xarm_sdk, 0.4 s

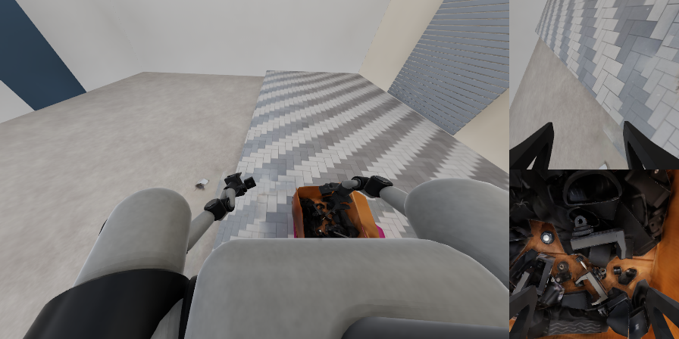R 438 -318 342, -1 23 -97, 100 8 1, 89. L 535 119 408, 87 -34 -35, -47 -41 -78, 55. Base. Camera 64 59 964, 69 -1 -72, 0 -100 0
right.set_servo_cartesian([438.4, -318.1, 341.5, 179.4, -13.4, 94.6])
right.set_gripper_position(840)
left.set_servo_cartesian([535.1, 118.9, 408.0, -113.9, -31.1, -98.6])
left.set_gripper_position(523)
base.move(0.0, 0.0, 0.0)

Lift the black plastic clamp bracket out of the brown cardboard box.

right.set_servo_cartesian([442.0, -308.2, 326.1, 179.5, -11.9, 99.7])
right.set_gripper_position(839)
left.set_servo_cartesian([535.1, 118.9, 407.8, -114.0, -31.2, -98.5])
left.set_gripper_position(534)
base.move(-0.1, -0.1, 0.0)
